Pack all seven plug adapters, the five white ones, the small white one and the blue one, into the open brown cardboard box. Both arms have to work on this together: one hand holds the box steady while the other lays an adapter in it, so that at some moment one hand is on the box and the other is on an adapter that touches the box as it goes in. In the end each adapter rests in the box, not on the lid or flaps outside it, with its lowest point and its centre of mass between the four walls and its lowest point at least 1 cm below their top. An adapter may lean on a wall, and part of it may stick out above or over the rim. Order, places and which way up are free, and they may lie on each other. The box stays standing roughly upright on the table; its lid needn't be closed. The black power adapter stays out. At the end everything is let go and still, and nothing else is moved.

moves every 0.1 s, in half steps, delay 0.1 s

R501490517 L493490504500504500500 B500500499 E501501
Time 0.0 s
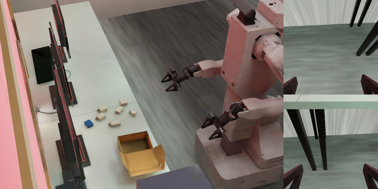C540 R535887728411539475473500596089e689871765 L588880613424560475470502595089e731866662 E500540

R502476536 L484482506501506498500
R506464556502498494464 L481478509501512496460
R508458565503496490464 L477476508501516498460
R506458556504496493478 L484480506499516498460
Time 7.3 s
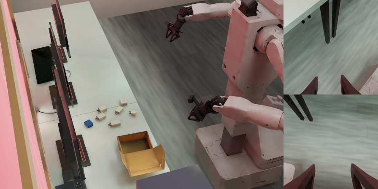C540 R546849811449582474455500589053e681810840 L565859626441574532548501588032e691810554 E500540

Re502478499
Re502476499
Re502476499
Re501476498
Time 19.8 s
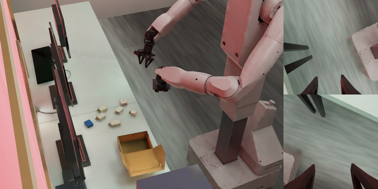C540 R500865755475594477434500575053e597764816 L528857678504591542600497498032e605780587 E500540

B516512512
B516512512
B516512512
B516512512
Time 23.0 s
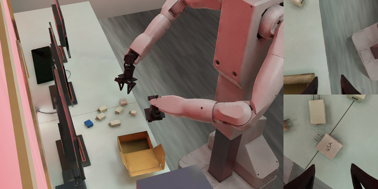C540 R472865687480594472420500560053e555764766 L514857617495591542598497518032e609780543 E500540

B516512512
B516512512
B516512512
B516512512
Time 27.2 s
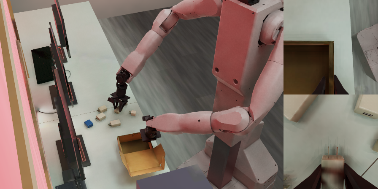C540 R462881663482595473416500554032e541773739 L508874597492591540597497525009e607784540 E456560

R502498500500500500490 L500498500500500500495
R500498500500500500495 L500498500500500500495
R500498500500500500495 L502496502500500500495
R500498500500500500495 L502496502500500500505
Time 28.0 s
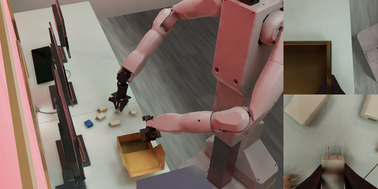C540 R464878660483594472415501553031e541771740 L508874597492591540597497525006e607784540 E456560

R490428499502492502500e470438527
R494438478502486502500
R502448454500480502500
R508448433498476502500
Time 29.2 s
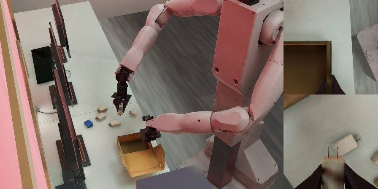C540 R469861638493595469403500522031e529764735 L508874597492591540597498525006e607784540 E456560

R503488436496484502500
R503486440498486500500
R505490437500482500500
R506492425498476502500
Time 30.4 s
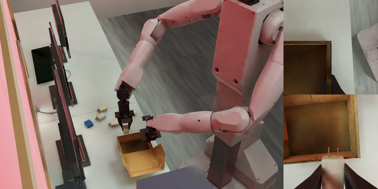C540 R477862602507594468401502484031e520774710 L508874597492591540597498525006e607784540 E456560

R502494454498490502500
R504492457498492500500
R503498470
R500504480
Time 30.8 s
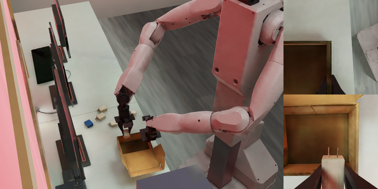C540 R478862594509594468403501478031e518775704 L508874597492591540597498525006e607784540 E456560

R501506486500498502500
R501506488
R501504486
R499502484
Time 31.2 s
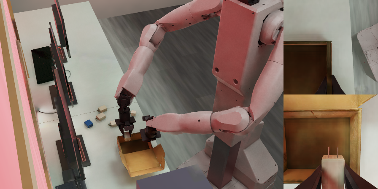C540 R479864592509595469403501477031e518777701 L508874597492591540597498525006e607784540 E456560

R499502486
R499500492
R498498496
R496496500e492490499
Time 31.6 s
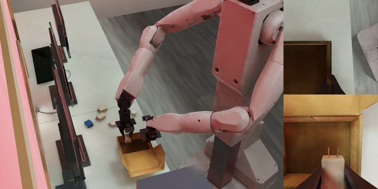C540 R479865590509595469403502476031e518777699 L508874597492591540597498525006e607784540 E456560

R494496501e492488499
R492492501
R492492501
R494492501
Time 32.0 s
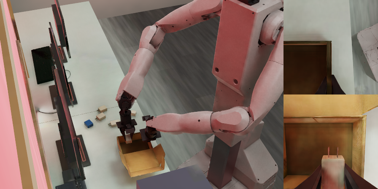C540 R480865589509595469403501476031e518777699 L508874597492591540597498525006e607784540 E456560

hold
hold
R498498502
hold
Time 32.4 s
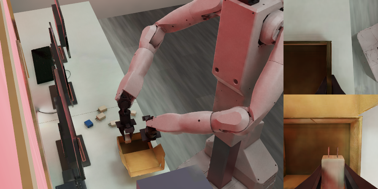C540 R479865589509594468403501476031e517777699 L508874597492591540597498525006e607784540 E456560

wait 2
R500512498500498500500
R500528498
R500546498
R507550493
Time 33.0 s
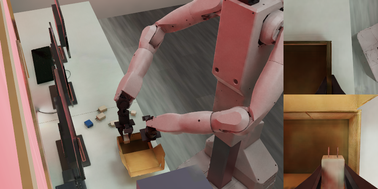C540 R477868590508595469403500476031e518777698 L508874597492591540597498525006e607784540 E456560

R515542489
R513534491
R508530495
R506526499
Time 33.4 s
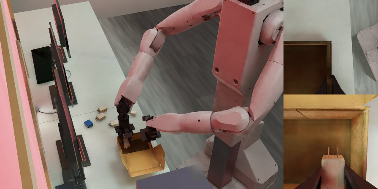C540 R477875589508594468403500476031e519780695 L508874597492591540597498525006e607784540 E456560

R508522499
R510520497
R510514497
R510514497
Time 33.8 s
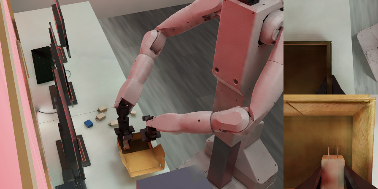C540 R477878589508594468403500476031e520781693 L508874597492591540597498525006e607784540 E456560

R508516497
R508518497
R510512497
R510506497
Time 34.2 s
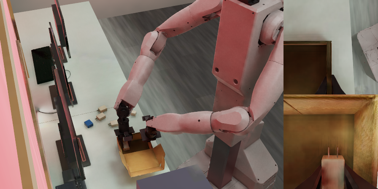C540 R477880589508594468403500476031e520782692 L508874597492591540597498525006e607784540 E456560

R510504497
R510504497
R508504497
R508504497
R508504497
R508504497
R510504497
R510504497498498500514 L500498498500500500518
R508504497498498500509 L500498500500500500518
R510504501500500498505 L500498500500500500513
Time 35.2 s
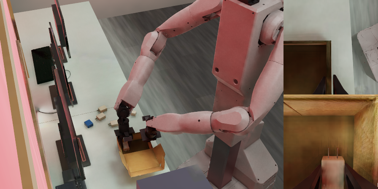C540 R477881589508594467403500475037e521782692 L508874597492591540597498525016e607784540 E456560

hold
R498496500
R496494500
R498494500
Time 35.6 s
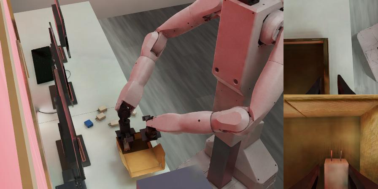C540 R479882589509594468403500475040e521783692 L508874597492591540597498525023e607784540 E456560

R496486500 L500484500
R498478500 L500470500
R498464500 L500448500
R496454502 L500430496502500502500
R493440507 L511412483510500505500
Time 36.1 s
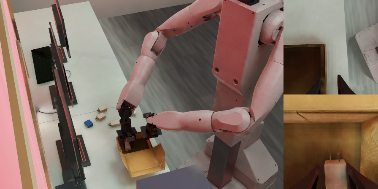C540 R481879588509594467403501474040e521782693 L509869599492591540597497525023e608783538 E456560

R491430509 L524404478517498507500
R488434523500500502521 L551440466516498505500
R483442540500500502521 L567476458514498503500
R486456549502500500513 L571498466512500503500
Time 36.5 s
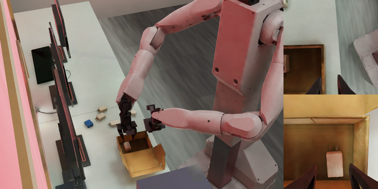C540 R480868589509594467403500474053e518777699 L513852596488586549597500524023e617781527 E456560

R485468563 L574504470514500503500e586516471
R488480575 L570500470514498503500e586514475
R493488583504500502500 L568498472514498503500
R490496589 L570504472512500503500
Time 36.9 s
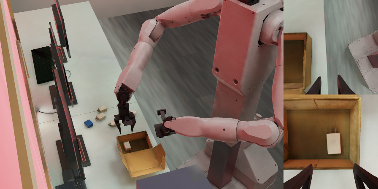C540 R478862600509594468403500474060e517772709 L526853590486581557597499525023e632783521 E456560

R489496583 L562500473512500503500
R489496583 L558498471512498505500
R491498557 L535496481508498503500
R493498559504500500500 L529500485
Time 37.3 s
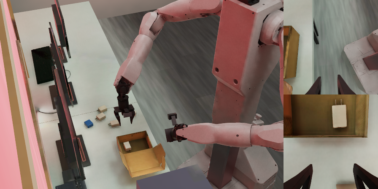C540 R476861616509595469403500474060e518766720 L538853585484576564597499525023e645783516 E456560

R491496565 L525498490
R492494575 L527494492
R491500563e511480535 L517496492
R487500565504500502500e511478535 L509498491
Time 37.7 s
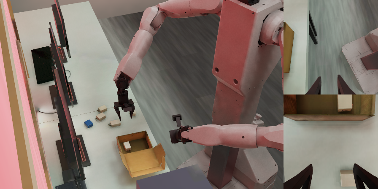C540 R475861626509595470404501474060e519761726 L543853584484575564597499524023e650782515 E456560

R490498567504500502500
R499502578
R497500560
R491500565
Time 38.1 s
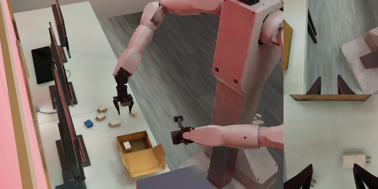C540 R474861637509595471404501473060e521757733 L544853583484575564597499525023e651782514 E456560

R492496567502498502500
R491496579
R491498561
R489498561
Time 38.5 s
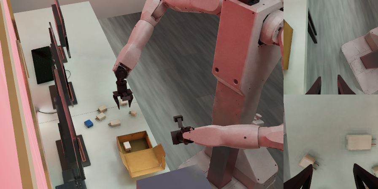C540 R473861649509596472404501472060e522751738 L544853583484575564597499525023e651782514 E456560

R491496565502500502500
R490496577
R491498563
R489500563
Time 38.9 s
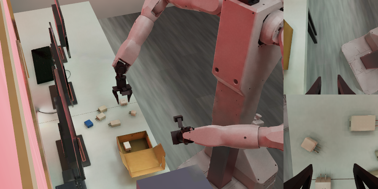C540 R472861658508596472404500472060e523746742 L544853583484575564597499525023e651782514 E456560

R493502565504500500500
R495502579
R495502561
R491508557
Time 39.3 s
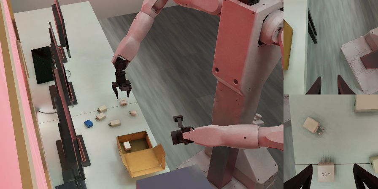C540 R470862671508596474404500472060e524741746 L544853583484575564597499525023e651782514 E456560

R494516547
R496520547
R504520542
R503514530
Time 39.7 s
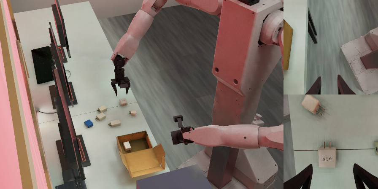C540 R468864679507596475404500472060e524739747 L544853583484575564597499525023e651782514 E456560

R499512516
R499514506
R500516504
R506518499
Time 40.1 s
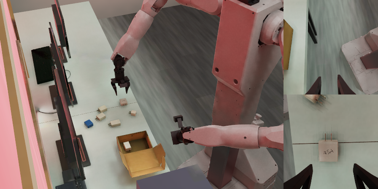C540 R468867684507597475404500473060e525739748 L544853583484575564597499525023e651782514 E456560

R508518499e510520499
R504516502e510520499
R508518505
R515516507
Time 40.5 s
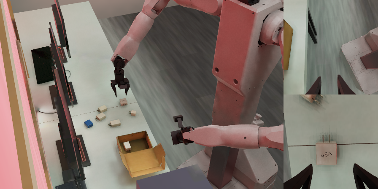C540 R467870684506596474404499473060e526743747 L544853583484575564597499525023e651782514 E456560

R506502499
R502498500
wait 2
R509510493502498502500
R517522487
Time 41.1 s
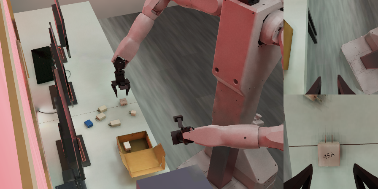C540 R468871684507597475404500473060e526744747 L544853583484575564597499525023e651782514 E456560

R519534482502498500500
R516538481
R507534487
R499524490
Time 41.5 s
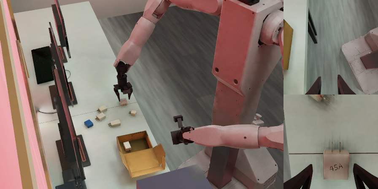C540 R472878682508597476404501471060e527749745 L544853583484575564597499525023e651782514 E456560

R495514492
R495508492
R499504494500500500495
R498500496500500500495
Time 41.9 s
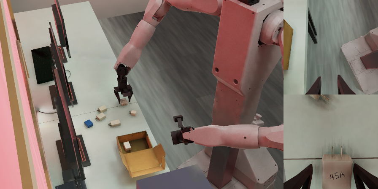C540 R472881682507597477404501471059e527752744 L544853583484575564597499525023e651782514 E456560

R498496496500500502490
R496496498500500502490
R496496500500500500490
R498496500500500500490
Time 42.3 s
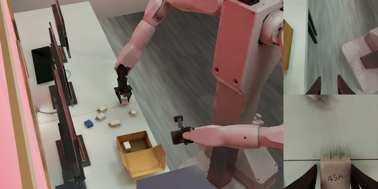C540 R472882681507597477404500471045e527752743 L544853583484575564597499525023e651782514 E456560

R498496498500500500490
R500496498500500500490
R498496498500500500495
R500498500500500500495
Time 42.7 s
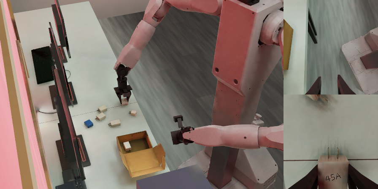C540 R472882681507597477404500471040e527752743 L544853583484575564597499525023e651782514 E456560

R500480500500500500495
R500462500500500500505
R503434494
R494414501
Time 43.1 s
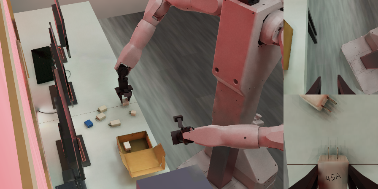C540 R473878679508597476404500470040e527750744 L544853583484575564597499525023e651782514 E456560

R500410472
R507418443500502500500
R520448424
R521472414
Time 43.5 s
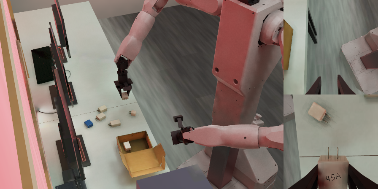C540 R473863673507597478404500472040e525741747 L544853583484575564597499525023e651782514 E456560

R519486418
R521492418496500500500
R519492416
R517494418496500500500e506550475
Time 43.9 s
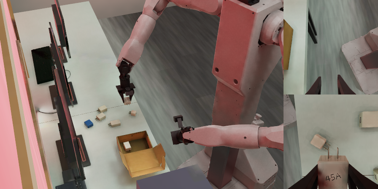C540 R477861659507597477404500472040e524746744 L544853583484575564597499525023e651782514 E456560

R517494416e508554471
R523498416496502498500
R536508425
R527504421498500496500
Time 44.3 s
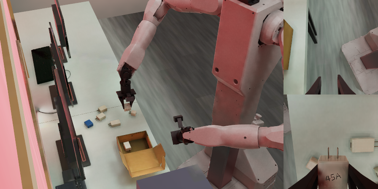C540 R479860644506597475404499474040e525755739 L544853583484575564597499525023e651782514 E456560

R519494414
R513490415494502501500
R515492416
R519496420
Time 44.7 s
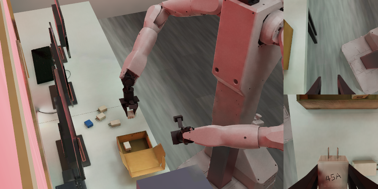C540 R483861630507596474403500474040e524763731 L544853583484575564597499525023e651782514 E456560

R521496416
R519496416
R517496418496502498500
R517496418
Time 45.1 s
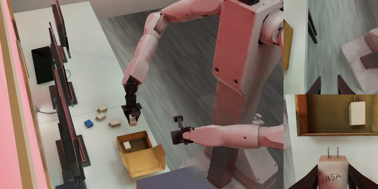C540 R487861615507596473403500474040e524771722 L544853583484575564597499525023e651782514 E456560

R518498426
R517500434
R512500447
R509500459
